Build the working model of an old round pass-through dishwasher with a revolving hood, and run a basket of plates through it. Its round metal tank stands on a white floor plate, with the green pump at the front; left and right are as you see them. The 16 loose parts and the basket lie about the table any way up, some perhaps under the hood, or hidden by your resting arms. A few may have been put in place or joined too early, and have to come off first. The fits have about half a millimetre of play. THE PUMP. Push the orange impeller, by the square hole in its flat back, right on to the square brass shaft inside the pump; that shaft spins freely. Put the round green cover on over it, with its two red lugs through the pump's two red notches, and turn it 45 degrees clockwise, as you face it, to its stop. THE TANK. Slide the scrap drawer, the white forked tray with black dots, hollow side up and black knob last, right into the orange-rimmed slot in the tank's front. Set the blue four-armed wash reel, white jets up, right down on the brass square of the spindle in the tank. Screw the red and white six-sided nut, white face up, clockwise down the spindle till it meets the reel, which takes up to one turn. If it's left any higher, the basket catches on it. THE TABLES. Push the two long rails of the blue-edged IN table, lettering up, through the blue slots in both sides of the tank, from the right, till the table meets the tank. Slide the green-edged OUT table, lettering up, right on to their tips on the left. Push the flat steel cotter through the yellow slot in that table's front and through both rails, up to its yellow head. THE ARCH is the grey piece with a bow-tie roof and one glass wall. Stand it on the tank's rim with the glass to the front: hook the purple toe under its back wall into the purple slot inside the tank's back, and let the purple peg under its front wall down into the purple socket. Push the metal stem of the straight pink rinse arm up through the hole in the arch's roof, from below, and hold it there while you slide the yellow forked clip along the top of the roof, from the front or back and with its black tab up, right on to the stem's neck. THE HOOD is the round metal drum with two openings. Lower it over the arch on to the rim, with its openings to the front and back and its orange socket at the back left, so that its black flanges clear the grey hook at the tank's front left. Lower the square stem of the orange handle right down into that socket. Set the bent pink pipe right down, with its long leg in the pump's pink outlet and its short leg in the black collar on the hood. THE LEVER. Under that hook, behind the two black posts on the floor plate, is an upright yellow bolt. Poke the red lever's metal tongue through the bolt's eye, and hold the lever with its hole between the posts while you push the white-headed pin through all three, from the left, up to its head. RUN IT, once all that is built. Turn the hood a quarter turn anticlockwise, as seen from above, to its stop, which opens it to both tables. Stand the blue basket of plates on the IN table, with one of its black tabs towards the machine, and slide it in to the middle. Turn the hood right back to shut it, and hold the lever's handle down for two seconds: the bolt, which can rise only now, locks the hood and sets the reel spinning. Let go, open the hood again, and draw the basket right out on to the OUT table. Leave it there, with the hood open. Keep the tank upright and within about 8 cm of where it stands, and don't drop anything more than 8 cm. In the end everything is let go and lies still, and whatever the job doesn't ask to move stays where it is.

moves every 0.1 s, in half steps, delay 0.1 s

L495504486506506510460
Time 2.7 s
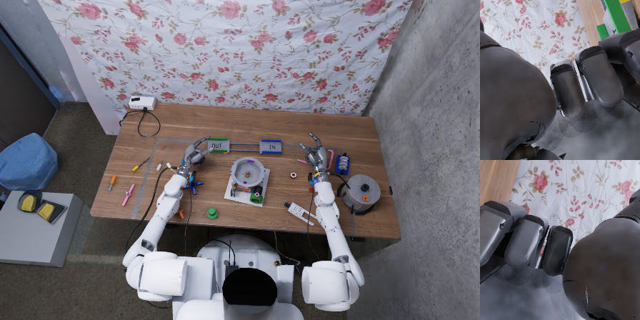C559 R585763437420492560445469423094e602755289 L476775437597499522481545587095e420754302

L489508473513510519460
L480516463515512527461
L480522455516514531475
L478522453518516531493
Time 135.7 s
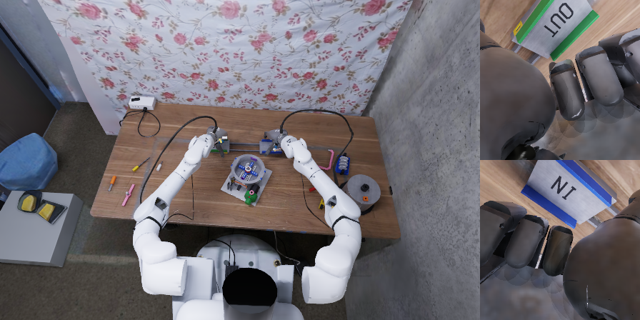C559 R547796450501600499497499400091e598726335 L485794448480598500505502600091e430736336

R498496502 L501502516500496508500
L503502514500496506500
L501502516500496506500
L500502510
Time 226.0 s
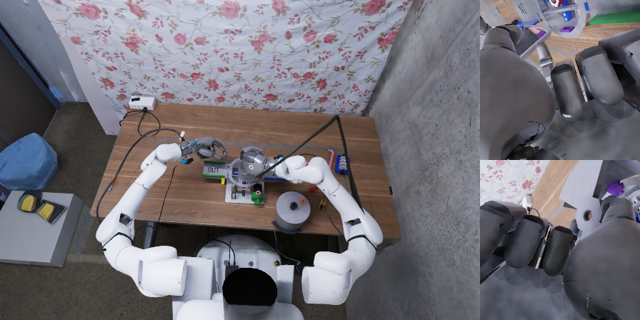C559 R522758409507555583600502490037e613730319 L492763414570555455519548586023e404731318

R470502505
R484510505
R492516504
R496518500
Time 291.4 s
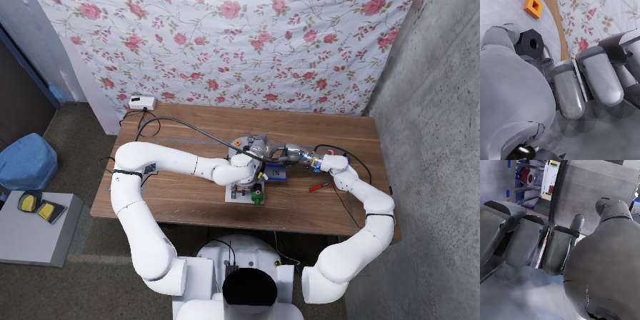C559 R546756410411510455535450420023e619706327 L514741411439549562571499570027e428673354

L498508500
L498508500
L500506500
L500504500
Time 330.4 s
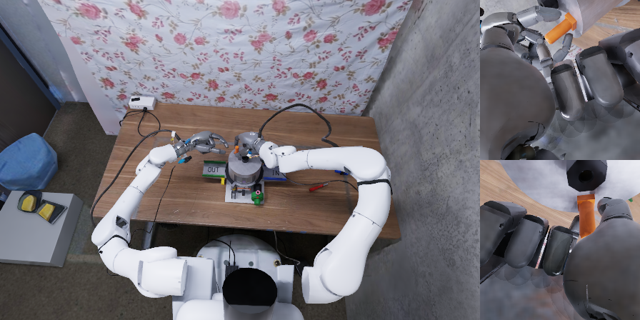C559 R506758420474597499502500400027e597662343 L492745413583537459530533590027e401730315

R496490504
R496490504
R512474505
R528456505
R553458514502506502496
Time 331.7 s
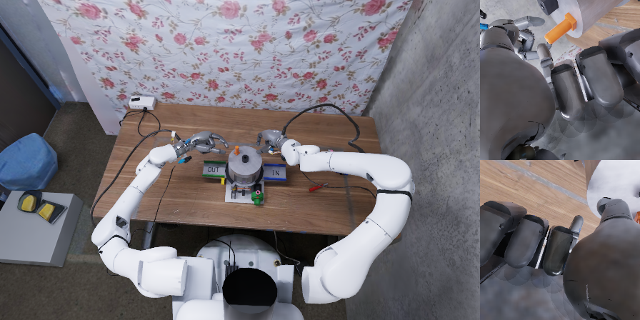C559 R531757423475597500489497401026e610660334 L492745413583537459530533590028e401730315

R564524503498506498500
R542514504
R544516504500504498500
R554518503502504496500
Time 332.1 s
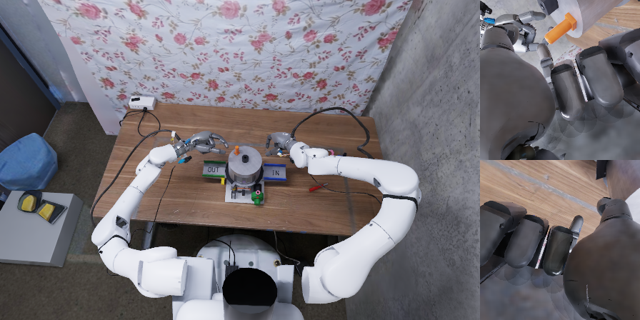C559 R541761423477597500486496401026e615663331 L492745413583537459530533590028e401730315

R570524505500508496500
R544512504
R544510506502504498500
R554514507502504496500
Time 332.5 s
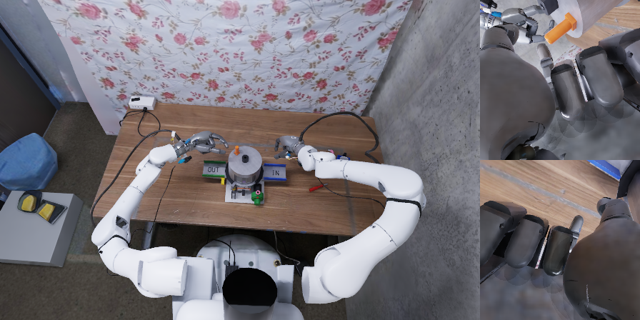C559 R552766423479598500483496402026e618665328 L492745413583537459530533590028e401730315

R570522507500508494500
R544510506
R544510506502504498500e517516483
R554514507502504498500e521520481
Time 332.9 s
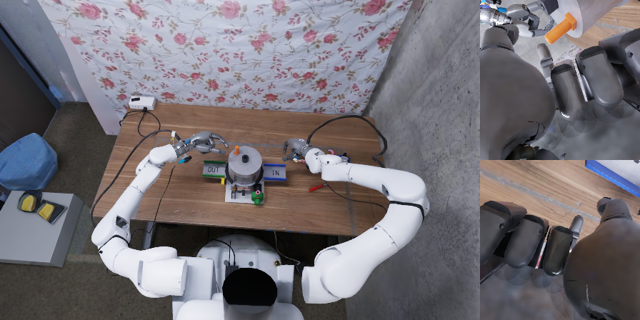C559 R563771423483599500480497402026e621667325 L492745413583537459530533590028e401730315

R568526505500508498500
R542514504
R546516504500504496500
R554520505502504496500
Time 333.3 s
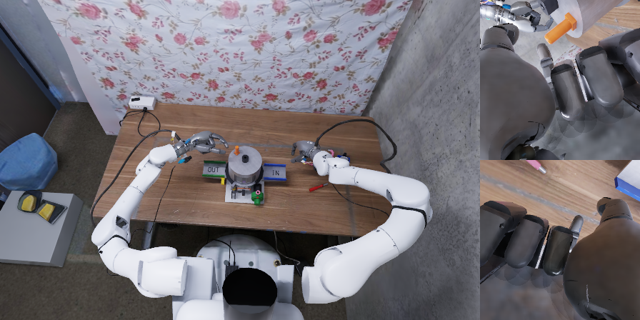C559 R574776423485599500477497403026e624671322 L492745413583537459530533590028e401730315

R570526505500508496500
R546518502
R544518506500504496500
R552526508502504494500
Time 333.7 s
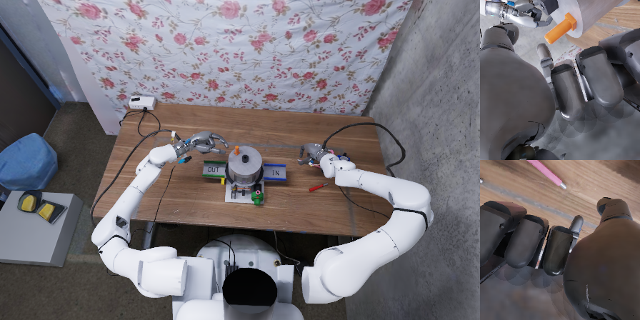C559 R583781423488599500474497404026e625673321 L492745413583537459530533590028e401730315

R566534507500506492500
R542522506500504496500
R541522510500506496500e504520500
R543528512502506494500e500524504
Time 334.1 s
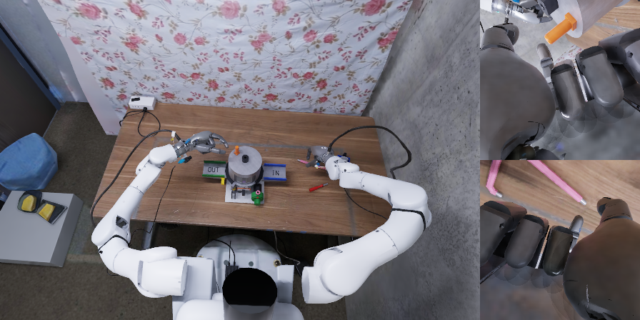C559 R594787424492600500471497404026e625676322 L492745413583537459530533590028e401730315

R549530510500506494500
R539524510500504494500
R521508511
R514506509502502498500
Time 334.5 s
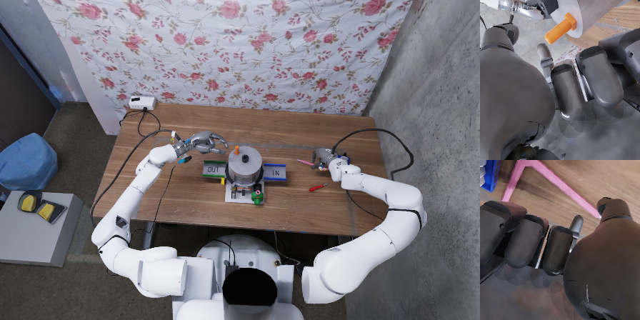C559 R602794424496600499467498406026e625680323 L492745413583537459530533590028e401730315

R517506511
R516508509502502498500
R514504509
R510502510502502498500
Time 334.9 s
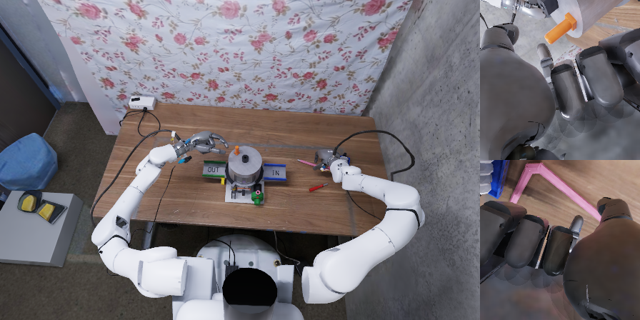C559 R606797425498600499466498406026e625681323 L492745413583537459530533590028e401730315

R510500510
R508500510502502498500
R510502510
R504498510
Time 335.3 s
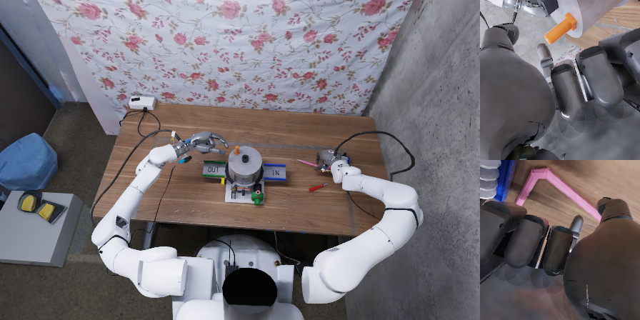C559 R608798425500600499465499406026e624682324 L492745413583537459530533590028e401730315

R502494508
R496492508
R496492508
R496492508
R496492508
R498492508
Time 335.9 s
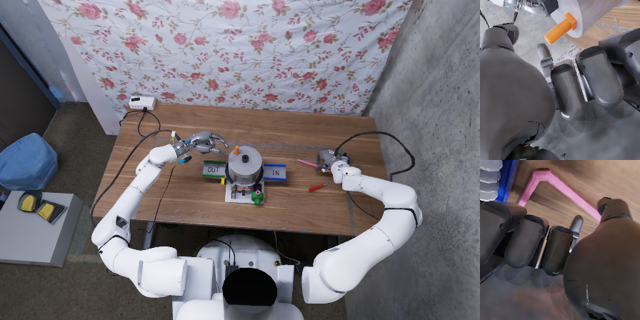C559 R609799425500600499465499406026e624683324 L492745413583537459530533590028e401730315

R498494506
R500496504
R500496504
R500496502
R498496502
R498496502
R500496502
R500496502
R500496502
R500496502
hold
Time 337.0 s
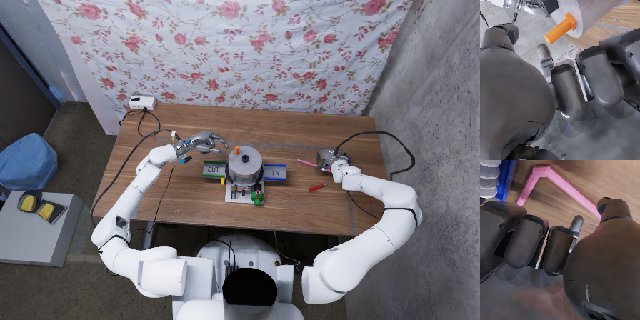C559 R609798426500600500465500406026e624683324 L492745413583537459530533590028e401730315

hold
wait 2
R509520516
R519542529
R519554527
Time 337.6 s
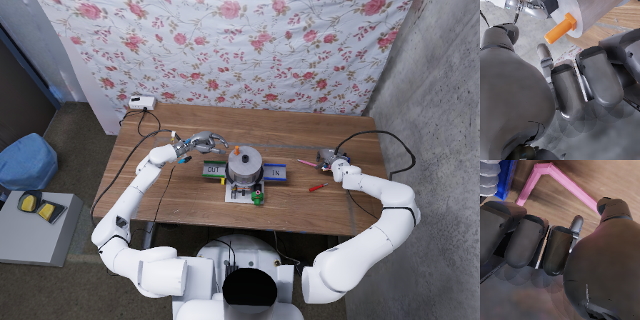C559 R610800428499600500465500406026e623685326 L492745413583537459530533590028e401730315

R519554521498502498500
R509546512
R502540502
R500524498
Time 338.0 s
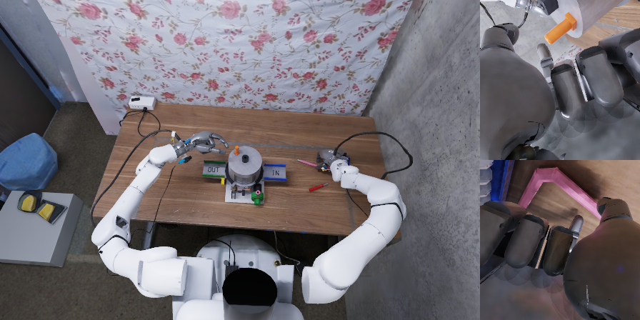C559 R613809432500600500464500407026e619692331 L492745413583537459530533590028e401730315

R498510498
R500500500
R500500500
hold
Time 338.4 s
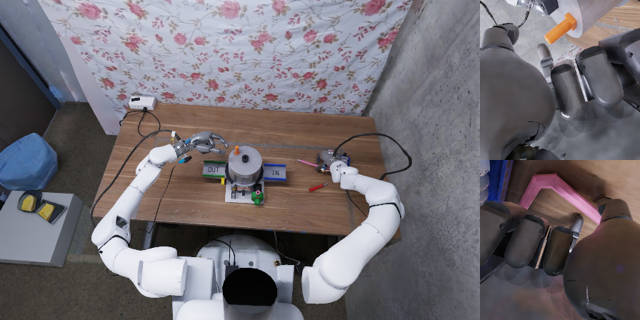C559 R613810432500600500464500407026e618693331 L492745413583537459530533590028e401730315

hold
R500500500500500500475
R500500500500500500475
R500500500500500500495
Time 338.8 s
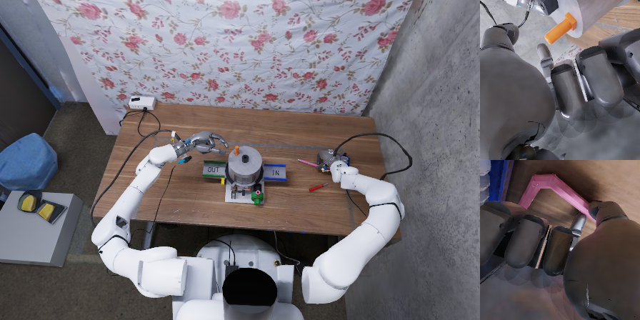C559 R613810432500600500464500407008e618693331 L492745413583537459530533590028e401730315

R500500500500500500495
R500500500500500500495
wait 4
R500482500
R500462500
R500442504
R498434504
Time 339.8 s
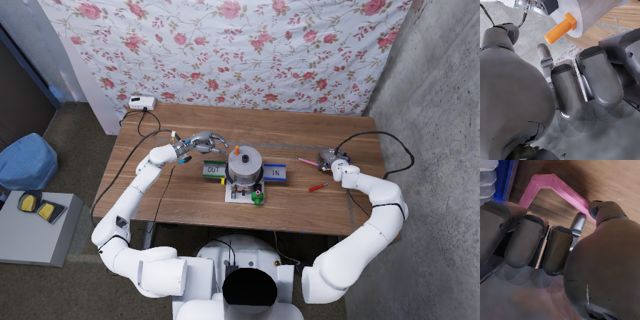C559 R613806431500600499464499407008e620690330 L492745413583537459530533590028e401730315

R498458504
R498484504
R500502496
R500502498
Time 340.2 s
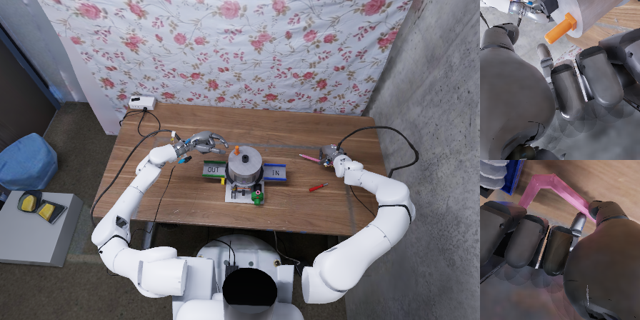C559 R613799432500600500464500407008e621685328 L492745413583537459530533590028e401730315

hold
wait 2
R490486494500490494495 L507478488506500510496
R477472489500478490495 L513458475511500521500
R463458486498470490495 L518432461517500529500
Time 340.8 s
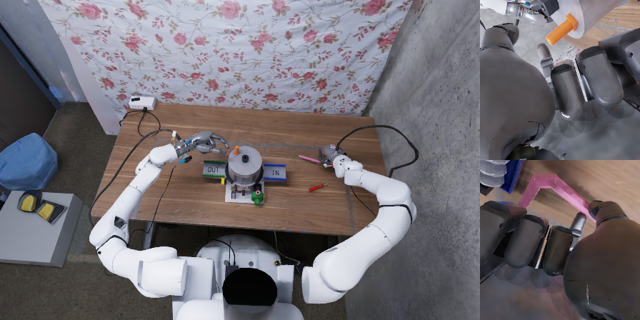C559 R611797431503600499469500405008e622683327 L493743412581542460528532590027e399727314

R461454482495466488495 L522422455520500533500
R459450482497466486495 L526416453522500535500
R459450482497466486495 L526416453524500535500
R455450480497464486495 L528416453524500535500
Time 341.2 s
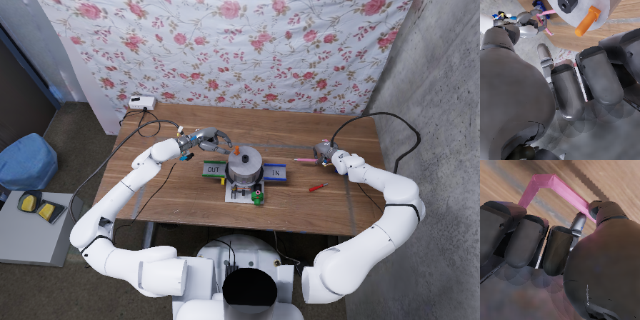C559 R604788427513599499493500400008e622675325 L498730403569564467520527594026e392715312

R457450480497464486495e505470484 L528416453524500535500
R455454480499466484495e507474482 L524422459521500529500e503468530
R451454482501466484495 L520432465517502525500e512480537
R445454479503466484495 L515458481509502512500
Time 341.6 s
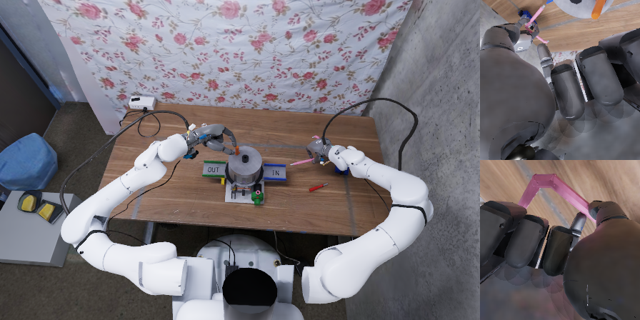C559 R596780423525597502518497402008e623668323 L502716395552582477514518597026e390705315

R449460476505468482495 L508478494506502502500
R447466473507468480495e507480482
R447468471509470478495e509486480
R441466473509472480495
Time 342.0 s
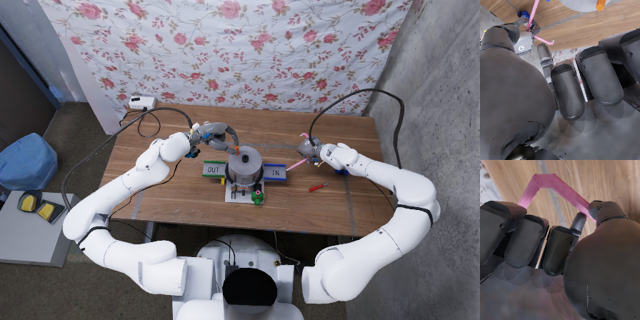C559 R586772418538591513540497409008e622662321 L503712393550584480514515598026e391705317

R439466473509470480495 Le506512506
R443470471509470478495 Le506514506
R446472469509470478495e502488490
R444470469511470477495e506494490
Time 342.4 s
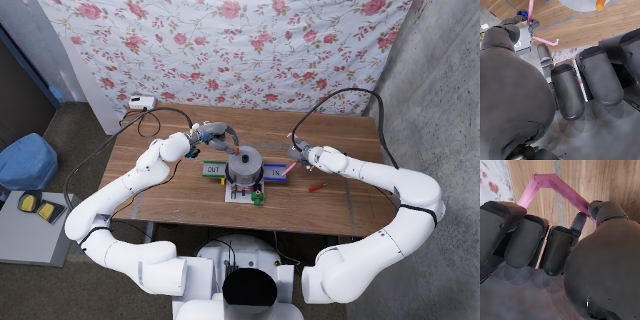C559 R575766413548583529558494419008e621657319 L503712393550585480514515598026e392706318

R440470469509472482495
R438468469509470480495
R445468473511470477495
R447470471511470477495e488480503
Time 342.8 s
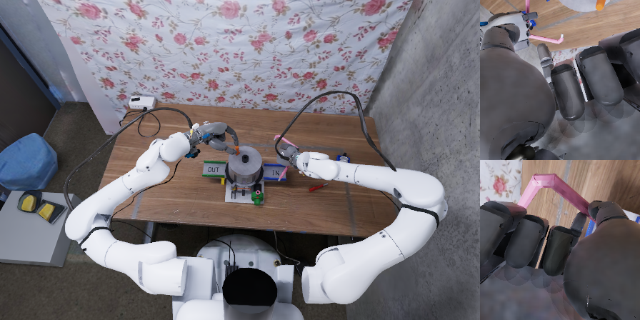C559 R565760407553572545572489432008e620653318 L503712393550585480514515598026e392706318

R446472469509470478495e488484505
R442472469509470478495 Le506510506
R443468471511468477495 Le506510506
R444470469509468478495
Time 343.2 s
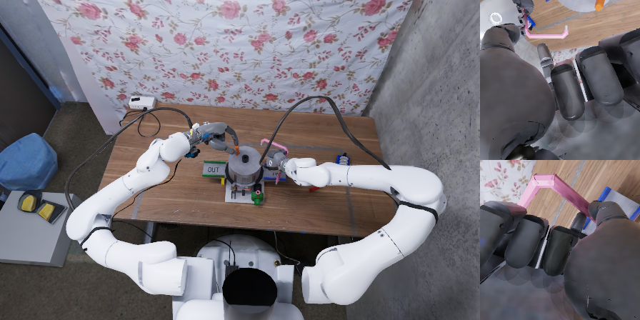C559 R556755402553560559582482445008e617649320 L503712393549585480514515598026e392707318

R446470469509470478495
R445470471511470477495
R445470471511470477495
R447470471511470475495
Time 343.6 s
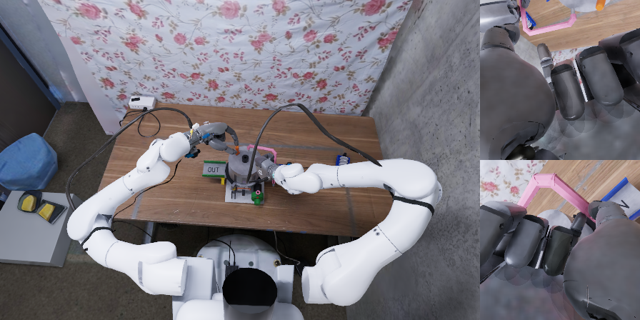C559 R544748395547545576588469464008e609641322 L503712393550585480514515598026e392708318

R447468471511468475495
R447466473513468479495e468474502
R453466478515472481495e476480499
R471480483510482490495
